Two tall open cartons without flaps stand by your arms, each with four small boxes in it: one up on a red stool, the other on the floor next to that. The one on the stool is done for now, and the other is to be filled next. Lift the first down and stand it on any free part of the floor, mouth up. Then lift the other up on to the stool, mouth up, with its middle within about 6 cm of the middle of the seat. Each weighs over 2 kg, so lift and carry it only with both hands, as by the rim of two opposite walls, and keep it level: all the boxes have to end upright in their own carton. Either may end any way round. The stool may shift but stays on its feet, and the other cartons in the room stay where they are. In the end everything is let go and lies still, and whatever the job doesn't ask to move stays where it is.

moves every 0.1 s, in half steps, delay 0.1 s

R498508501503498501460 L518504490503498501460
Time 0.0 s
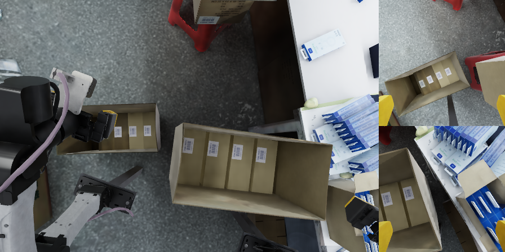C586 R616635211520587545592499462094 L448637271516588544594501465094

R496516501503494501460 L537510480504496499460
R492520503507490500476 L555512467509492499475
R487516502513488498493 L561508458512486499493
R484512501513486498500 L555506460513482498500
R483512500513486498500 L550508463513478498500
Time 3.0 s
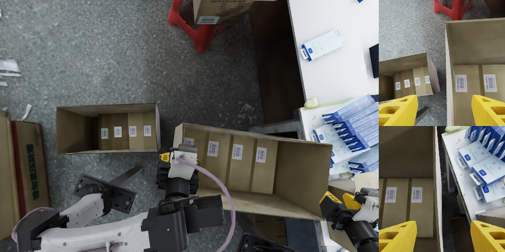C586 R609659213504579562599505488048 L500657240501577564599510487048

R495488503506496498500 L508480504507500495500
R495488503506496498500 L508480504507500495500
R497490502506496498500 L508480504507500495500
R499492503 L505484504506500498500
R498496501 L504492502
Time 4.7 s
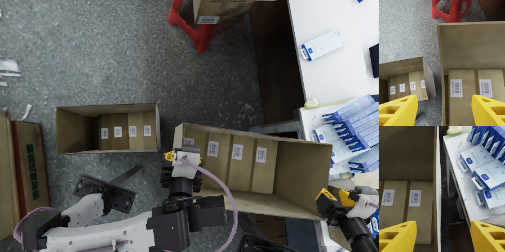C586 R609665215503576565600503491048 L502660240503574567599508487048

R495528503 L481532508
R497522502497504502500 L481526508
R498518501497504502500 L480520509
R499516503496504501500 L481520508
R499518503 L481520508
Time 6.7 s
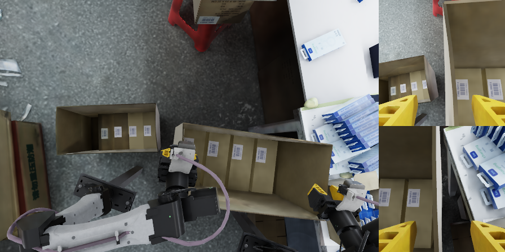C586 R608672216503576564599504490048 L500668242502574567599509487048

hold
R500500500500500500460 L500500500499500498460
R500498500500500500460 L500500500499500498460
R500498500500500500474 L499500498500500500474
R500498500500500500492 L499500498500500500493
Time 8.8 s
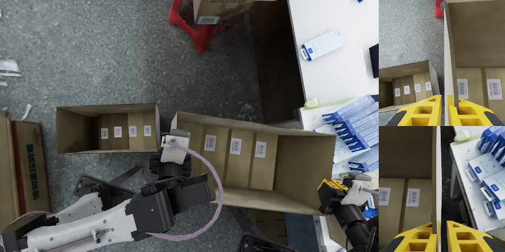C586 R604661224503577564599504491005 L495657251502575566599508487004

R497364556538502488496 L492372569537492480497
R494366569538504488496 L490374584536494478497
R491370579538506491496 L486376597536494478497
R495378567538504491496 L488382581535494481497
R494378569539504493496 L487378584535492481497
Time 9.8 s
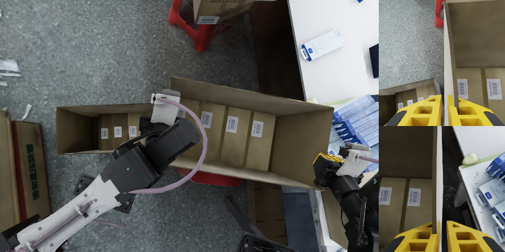C586 R598656243504576565599505488005 L491652274505575566598508483004

R505372557538508491496 L500372570536494478497
R505372567538510491496 L500372585536496478497
R506376552536510492496 L502372567536496478497
R504374563537510494496 L499366580537496480497
R507374549537508494496 L501366562537496480497
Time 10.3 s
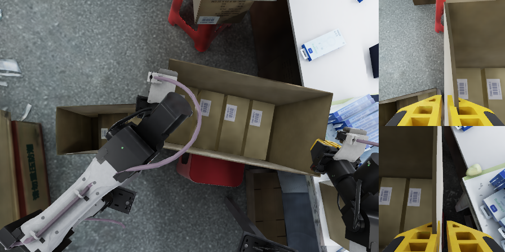C586 R596655251505576565599504487005 L489651284507574566598507482004

R506370561537510494496 L501362579539496478497
R507370549539510493496 L501362562539496478497
R509374538539510493496 L504364551539496478497
R510374529539508493496 L504362538539494478497
R507370549537510494496 L501358562537496480497
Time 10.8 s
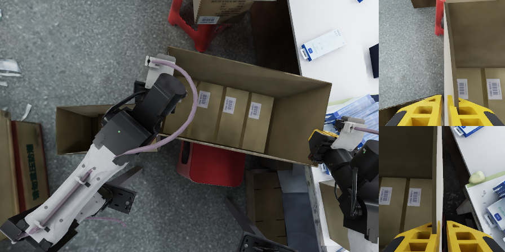C586 R595654257506576565599505485005 L488650291508574567598507481004

R508370548537510494496 L503360561539496478497
R510372539539508493496 L502360549539496478497
R507368549539510493496 L499354559540496480497
R508368543537510494496 L501356555540496480497
R510372539539510493496 L503358547540496480497
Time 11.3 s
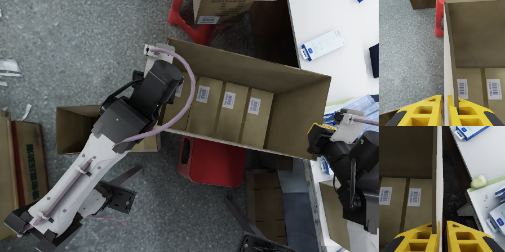C586 R594653262507576564599504484005 L488649298509575566598507479004

R513374525539508493496 L504360531540494480497
R509370542537510494496 L503354554540496480497
R509370542537510494496 L503354554540496480497
R511372536540510494496 L502356545541496479497
R511372524540508494496 L502356530541496479497
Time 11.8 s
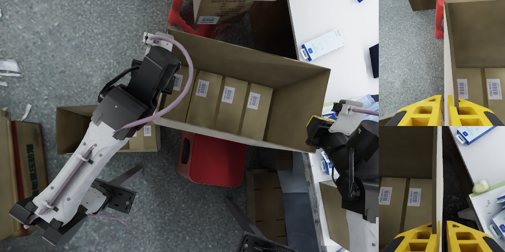C586 R593653266507576564599505483005 L487649302509575566597507479004

R514372517539508493496 L504356524541496479497
R514372517539508493496 L504358524540496480497
R514372517539508493496 L504358524540494480497
R512376518537508494496 L504360527540496480497
R506384537534510496496 L498366550536498482497
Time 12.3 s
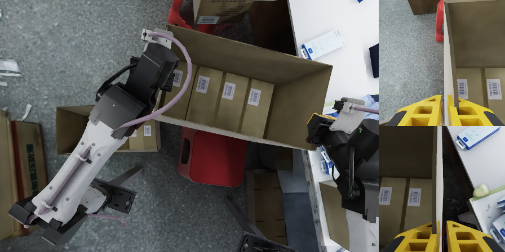C586 R594648268509572568599504483005 L488644305510571570597507479004

R499400552526512499496 L492384569529500485497
R491424564518512502496 L487404584522502490497
R494460555511510505496 L489438568514500493497
R492482556505510507496 L487458570509500496497
R492486556503512508496 L489464576507502495497
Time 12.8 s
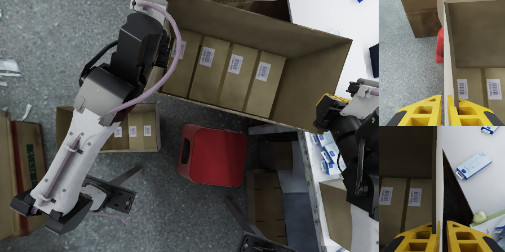C586 R591637279512565575598503481005 L486633318514563576597506477004

R492478569505512507496 L489456590511504495497
R497466553511512505496 L492444569515502494497
R496466551517512503496 L490442563520502494497
R494470551517512503496 L489444566522502492497
R491480562514512503496 L487458577519504492497
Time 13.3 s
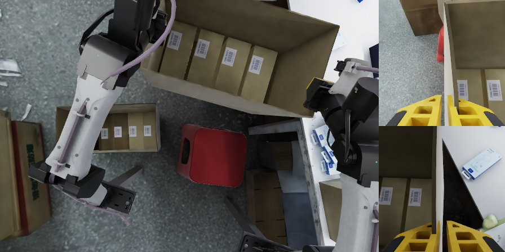C586 R588641290513568572598504479005 L484636332515565575596507474004

R492508559512512504496 L488490574515504494497
R491532547508512504496 L490514563512504496497
R493546536506512505496 L492528552509504496497
R499532520503510505496 L497516531507502495497
R499548513501510504496 L498536521
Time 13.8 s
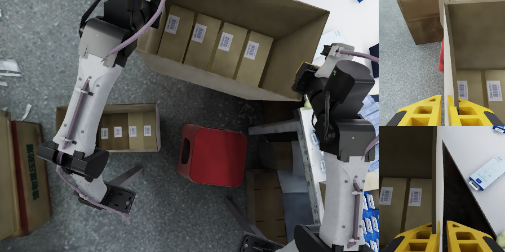C586 R585648301514565575597505477005 L482642344517561577596507473004

R500562507501510504496 L497554514
R497572507502508503496 L496562512
R494566502503508505496 L492552503
R492554498505508504496 L491540501507500495497
R494542502508508502496 L495530503510500493497
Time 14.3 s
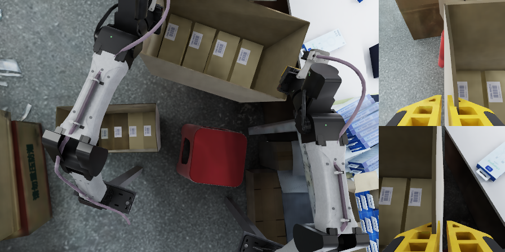C586 R583670303514569571597505476005 L481664348517564575596508472004

R497536507511508502496 L497522507513500494497
R498538511511508502496 L497520509513498494497
R495546513511506502496 L498526511511498495497
R495558513507506503496 L497540514508498497497
R495572513505508504496 L501558516
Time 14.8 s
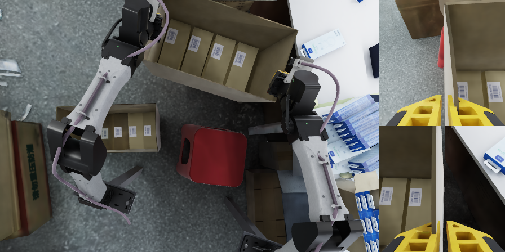C586 R582682305515565574597506476005 L479675350518561578596508472004

R496584512502508503496 L501576516
R498560504499508503496 L502556511
R498558504499508503496 L504556509
R498556508501508502496 L505554514
R501562519506506501496 L506558523505500494497
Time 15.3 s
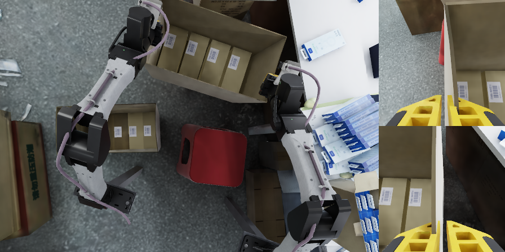C586 R581699307514568572597506476005 L478692351517563576596508472004

R501536516507506500496 L506532520505500494497
R502538513506506501496 L507534517505500494497
R500544514506506501496 L510542518505500494497
R500560522506506501496 L509560523505500494497
R499568523504506499496 L509570523504500495497
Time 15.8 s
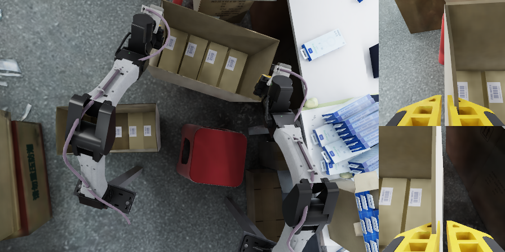C586 R581713310514566574597507475005 L479705355517561577596509472004

R497568524503506501496 L507572524
R496564529504506499496 L508566529504498495497
R498554536507506500496 L509550535508498494497
R502538542513506498496 L515532546512500492497
R505524550518508498496 L517516554516500491497
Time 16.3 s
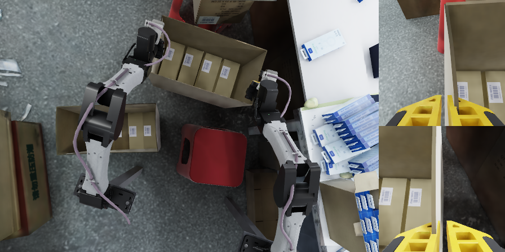C586 R579737310512572568597506476005 L476732354515567572596509472004

R509516552519508496496 L520508557520500491497
R509514552519508496496 L523510555519500489497
R508520548517508496496 L521518551518500490497
R507530539513508498496 L521530544513498491497
R505540533512506499496 L519540538512498492497
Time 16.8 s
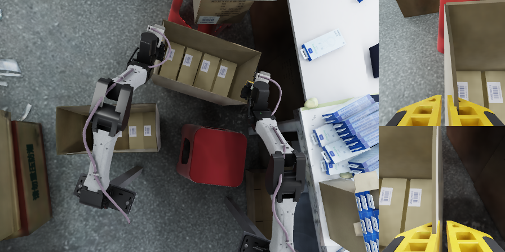C586 R580752315513569571597506476005 L477745359516564575596509472004

R506526527512506499496 L519526531510498493497
R505518525512506499496 L518518529510498493497
R506508530512506499496 L520506532512498492497
R508492536513506498496 L522490539513498491497
R509478538515506497496 L522478539515498490497
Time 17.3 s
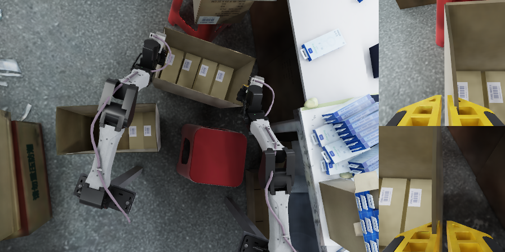C586 R579767313513571570597507476005 L476761358515566573596509472004

R509482523511506498496 L519486524509498492497
R508496509503506498496 L515504507501498494497
R508500504501506497496 L513510501498498494497
R509516492496504498496 L509528489492498496497
R509526484493504497496 L506538481489498498497
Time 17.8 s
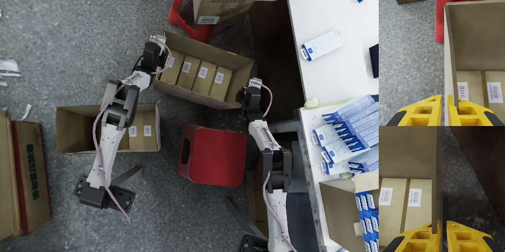C586 R579772312512572568597506476005 L476766356515568572596509472004

R511528480491504497496 L506540477487500499497
R512516489495504496496 L508524487492500498497
R516510491497504495496 L508518487493500497497
R517506493498504494496 L510514490493500497497
R518504495497504492496 L510510490493500497497
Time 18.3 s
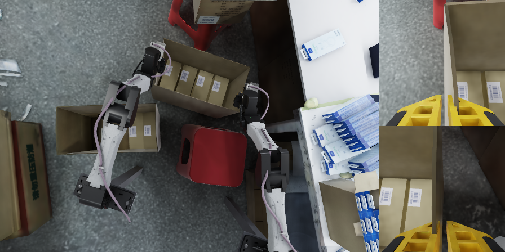C586 R577779307511577563597507476005 L474774352513573567595509472004

R519506492497504492496 L511514488493500497497
R519510489495504493496 L509518484491500497497
R520514486494504492496 L509522482491500497497
R519516485493504493496 L507526478489500498497
R519520482493504493496 L507530475489500498497
R519522482493504493496 L506532474487500499497
R519520482493504493540 L506530474487500499540
R519520482493504493540 L506528474487500499540
R521526474490504492538 L509534467486502497539
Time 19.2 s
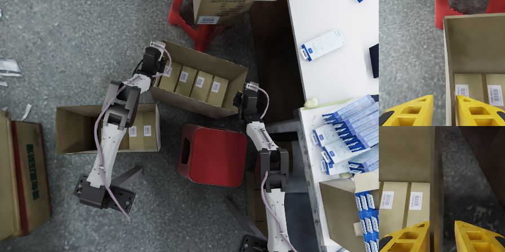C586 R578775311512573567596507474043 L474771354512571570596510473042

R517550454479500495515 L505554451479502498516
R515556448478498496507 L505564443476504500507
R511556449478496496500 L505564443476504500500
R511558449478496496500 L505566443476504500500
R508554451479496498500 L505560448477504499500
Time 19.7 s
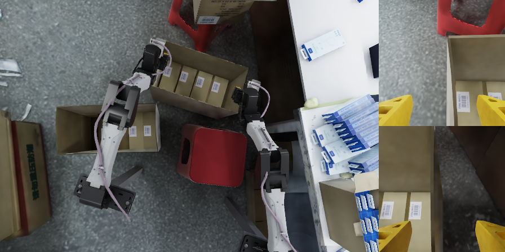C586 R578775310515574566596506473057 L474771354512571569596510474057

R505548458483496497500 L504554453482504498500
R503536469487496499500 L502546460487504499500
R502522482493496500500 L498544465487504499500
R502516489 L497538471490502500500
R502514492 L495530479493502500500
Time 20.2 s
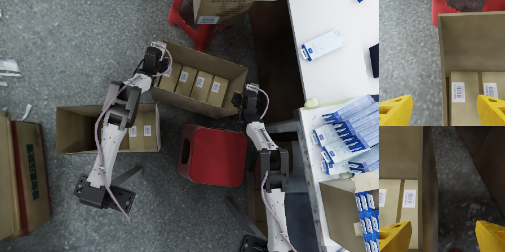C586 R579779306515577562596503474057 L476773351513574566596507472057

R501510494 L495526482
R498510494 L494522485
R498510494 L495512493
R498508494
R499508496 L497498502
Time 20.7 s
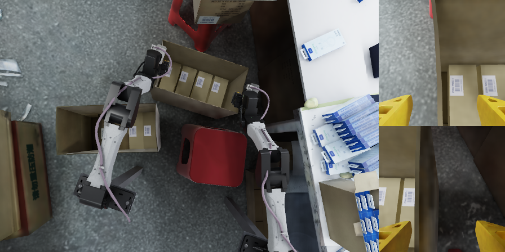C586 R579780306514578561597503474057 L475777348514576563596506471057

R499508496 L498496504
R501506497 L498496504
R501506497 L498496504
R501506497 L498496504
R501506497 L499496503
R501506497 L499496503
R501504497 L499496503
R501506497 L499496503
R501504497
R501504497 L501496502
R499504498
R501484494 L502474499
R502464492 L502452496
R504426492 L505412497
R504366519509500499500 L513360515511498498500
R493328529514500500500 L501332512515498497500
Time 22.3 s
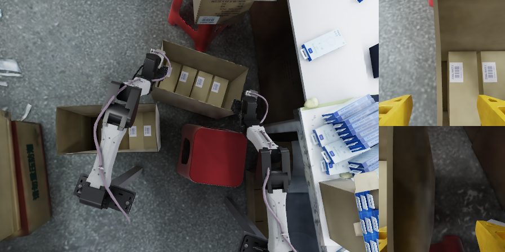C586 R579782296514583554597501474057 L473775341512581558596506471057

R491350540519500499500 L502362518515498497500
R483350531517500500500 L488370504513500498500
R464382511512500499490 L464410486508496497490
R445404494509498499490 L444432471503494501490
R426412495512496499495 L429440478503492498495
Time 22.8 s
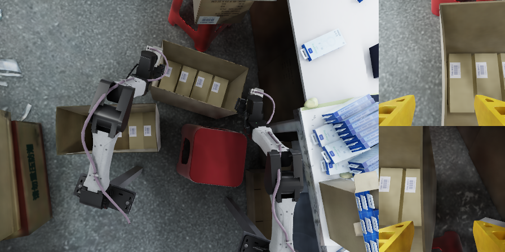C586 R577765295513581557597502475048 L470758336512580559596506472048

R440422508512496499500 L443446495506494498500
R442428508513498501500 L444446497506496498500
R442430508513500501500 L446448491508496497500
R435430501513500501500 L436448481506496498500
R444430510513500501500 L449452496506496498500
